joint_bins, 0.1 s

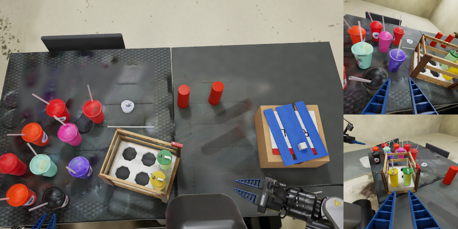R joints 59 -71 -37 -136 28 -47 -8, 218 -189 316, 37 87 -34, 92 -39 -1, 23. L joints 61 27 43 -109 -41 -59 -13, 147 454 235, 90 -22 -37, -12 -95 28, 33. Camera 67 30 1308, 38 -1 -92, -3 -100 -1

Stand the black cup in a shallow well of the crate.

128 128 128 128 128 128 128 60 126 128 125 133 127 140 119 80
